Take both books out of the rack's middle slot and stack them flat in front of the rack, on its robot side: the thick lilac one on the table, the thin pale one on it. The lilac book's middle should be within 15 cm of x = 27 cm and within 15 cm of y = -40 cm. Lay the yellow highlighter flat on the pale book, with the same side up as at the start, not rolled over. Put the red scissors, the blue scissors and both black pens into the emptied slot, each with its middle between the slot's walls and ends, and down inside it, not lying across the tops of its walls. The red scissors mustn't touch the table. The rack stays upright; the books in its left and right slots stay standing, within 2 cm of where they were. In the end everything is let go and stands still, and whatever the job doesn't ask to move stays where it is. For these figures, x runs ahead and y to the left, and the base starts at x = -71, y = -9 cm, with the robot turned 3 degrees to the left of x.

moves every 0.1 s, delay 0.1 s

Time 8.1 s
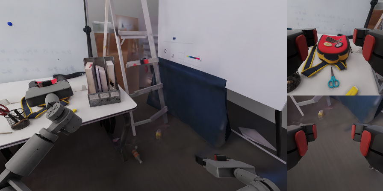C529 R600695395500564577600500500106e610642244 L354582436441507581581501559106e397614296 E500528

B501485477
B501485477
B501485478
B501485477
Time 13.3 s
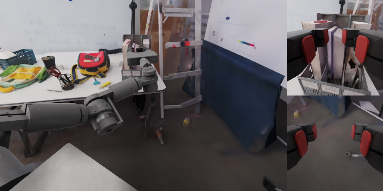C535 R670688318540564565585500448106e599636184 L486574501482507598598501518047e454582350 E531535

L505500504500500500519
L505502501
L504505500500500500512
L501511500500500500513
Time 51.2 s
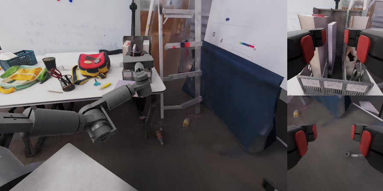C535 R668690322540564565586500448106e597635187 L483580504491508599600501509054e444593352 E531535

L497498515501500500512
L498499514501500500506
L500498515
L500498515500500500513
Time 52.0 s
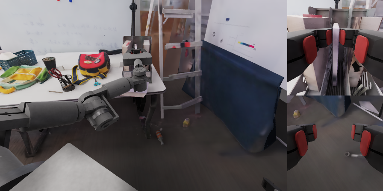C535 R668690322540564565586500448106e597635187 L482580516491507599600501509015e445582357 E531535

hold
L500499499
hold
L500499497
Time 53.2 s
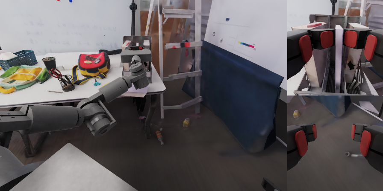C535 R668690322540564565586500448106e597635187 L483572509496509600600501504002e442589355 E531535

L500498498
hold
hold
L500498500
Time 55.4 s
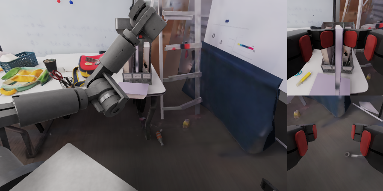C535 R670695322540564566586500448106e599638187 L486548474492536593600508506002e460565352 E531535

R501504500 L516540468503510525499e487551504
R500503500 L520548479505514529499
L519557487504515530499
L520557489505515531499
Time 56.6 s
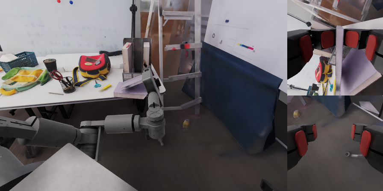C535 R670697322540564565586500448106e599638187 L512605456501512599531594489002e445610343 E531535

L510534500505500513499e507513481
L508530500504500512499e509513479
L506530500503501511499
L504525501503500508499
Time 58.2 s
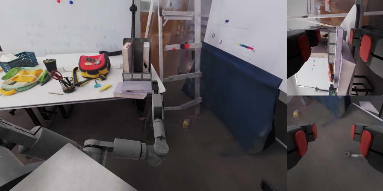C535 R670697322540564565586500448106e599638187 L518628446499499600500600501096e451620327 E531535

L499501484500500500524
L499501492
L499500498
hold
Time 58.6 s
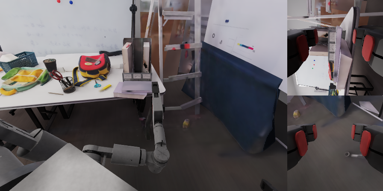C535 R670697322540564565586500448106e599638187 L518628441500499600500600501106e450623323 E531535

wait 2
L500497503498500494500
L500492506497500487500
L499485511495501477500
L498481515493502469500
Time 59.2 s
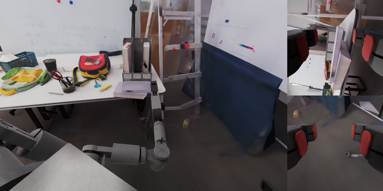C535 R670697322540564565586500448106e599638187 L517626442500503600514599497106e449623323 E531535

L495478518491502466500
L493479520490502465500
L489478522487501465500
L483479524485500467500
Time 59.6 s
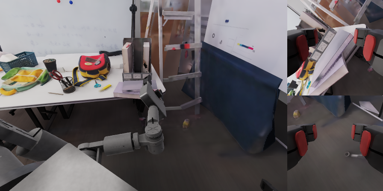C535 R670697322540564565586500448106e599638187 L515618450507516598560578483106e445623327 E531535

L472481527481498469500e495484525
L461483530478497471500e496475534
L452489526478498477500
L445493523478498480500
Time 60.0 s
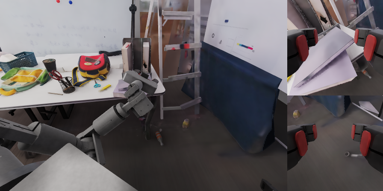C535 R670697322540564565586500448106e599638187 L501610462516538591588537469106e442617337 E531535

L440496518482498485500
L438498513486499488500
L435501509489500490500
L439506503491503491500
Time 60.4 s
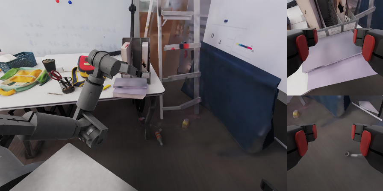C535 R670697322540564565586500448106e599638187 L474608469523555580594509467106e434607348 E531535

L437509500495505493500
L439512497497506494500
L437516495500507496500
L441521491502509497500
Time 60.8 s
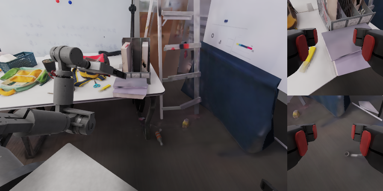C535 R670697322540564565586500448106e599638187 L447613469535558574591497459106e416607351 E531535

L448523491503509499500
L456523490503510501500
L469518493503508501500
L481511495503505501500
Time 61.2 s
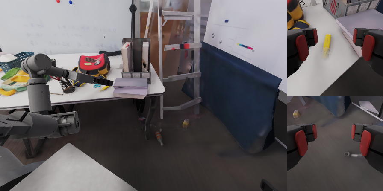C535 R670697322540564566586500449106e599638187 L426623465545555571585499447106e400611345 E531535

L491506497
L498501499
hold
hold
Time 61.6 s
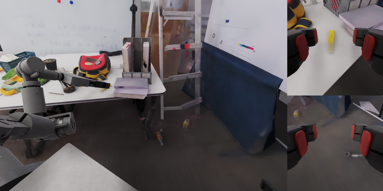C535 R670697322540564566586500448106e599638187 L423625464547554570583500444106e397612343 E531535

hold
L502503506499500500492
L504507512499500500492
L504511519500500500496
L506512525501499499493
L507513523500499499489
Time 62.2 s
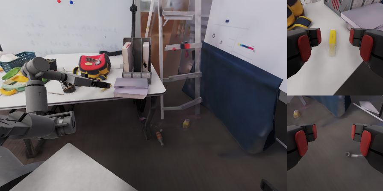C535 R670697322540564566586500448106e599638187 L424629470547554570583500445086e397611344 E531535

L506514519
L505511514501500500521
L505511509
L503507504500500500508
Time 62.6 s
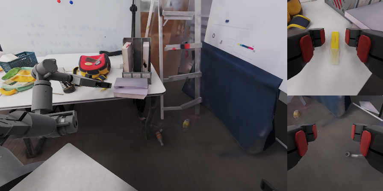C535 R670697322540564566586500448106e599638187 L426634477547554570584499445069e399611346 E531535

L500502501500500500511
hold
L500500500500500500507
L500499500500500500514
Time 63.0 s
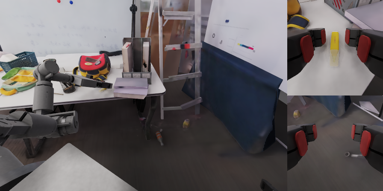C535 R670697322540564566586500448106e599638187 L427636478547553570583499445074e399611346 E531535

hold
L500500500500500500506
L500500500500500500513
hold
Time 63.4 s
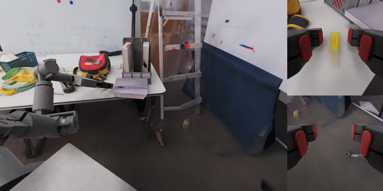C535 R670697322540564566586500448106e599638187 L427636478547553570583499445080e399611346 E531535

hold
L500500500500500500510
L500500500500500500505
hold
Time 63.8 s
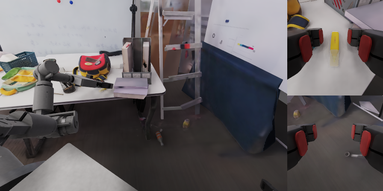C535 R670697322540564566586500448106e599638187 L427636478547553570583499445071e399611346 E531535

L500500500500500500512
L500500500500500500507
hold
L500500500500500500512
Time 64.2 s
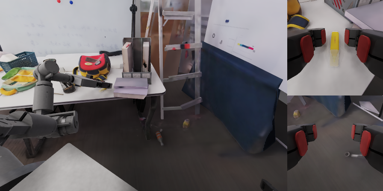C535 R670697322540564566586500448106e599638187 L427636478547553570583499445071e399611346 E531535

L500499500500500500509
hold
L500500500500500500512
L500500500500500500510
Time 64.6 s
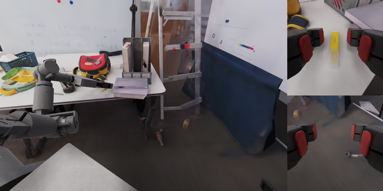C535 R670697322540564566586500448106e599638187 L427636478547553570583499445080e399611346 E531535

hold
L500500500500500500508
L500500500500500500511
hold
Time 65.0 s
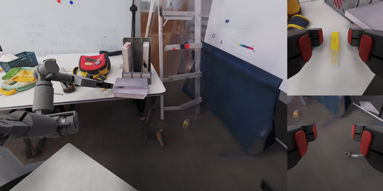C535 R670697322540564566586500448106e599638187 L427636478547553570583500445078e399611346 E531535

L500500500500500500506
L500500500500500500515
hold
hold
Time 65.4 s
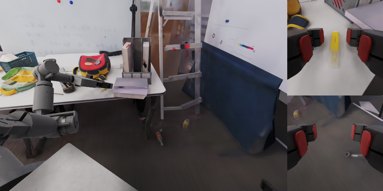C535 R670697322540564566586500448106e599638187 L427636478547553570583500445069e399611346 E531535

L500500500500500500516
hold
hold
L500499500500500500509
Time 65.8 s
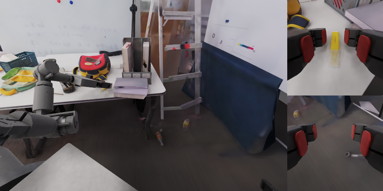C535 R670697322540564565586500448106e599638187 L427636478547553570583500445071e399611346 E531535

hold
hold
L500500500500500500511
L500500500500500500506
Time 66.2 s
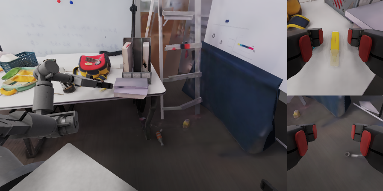C535 R670697322540564565586500448106e599638187 L427636478547554570583500445081e399611346 E531535

hold
L500499500500500500512
L500501500500500501508
L500502499
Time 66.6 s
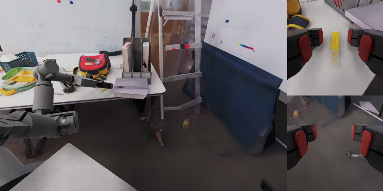C535 R670697322540564565586500448106e599638187 L427636478547554570583500445075e399611345 E531535

L499503499500500500509
L499502499500500500511
L500501499
L500502499500500500507
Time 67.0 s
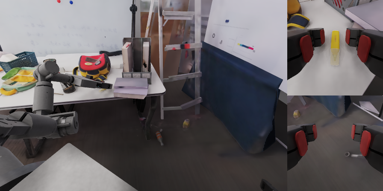C535 R670697322540564565586500448106e599638187 L427636478546554570583500445070e399611345 E531535

L500503500500500500511
L500502500
L500502500500500500506
L500502500500500500511
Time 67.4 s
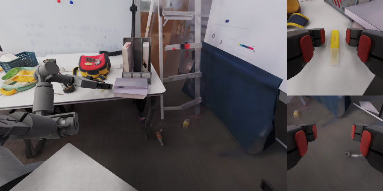C535 R670697322540564565586500448106e599638187 L427637478547553570583500444075e399612345 E531535

L500503500
L500502500500500501508
L500503500
L499503500
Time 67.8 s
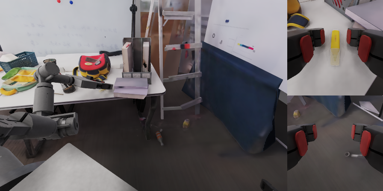C535 R670697322540564565586500448106e599638187 L427637478547553571583501445075e400612344 E531535

L499503500499499500507
L500503499
L499504499
L500504500
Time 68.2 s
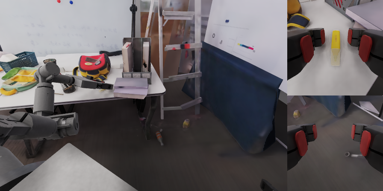C535 R670697322540564565586500448106e599638187 L427637478546553571584501445076e400612344 E531535

L500504500
L500500500
L500500500
L500502499
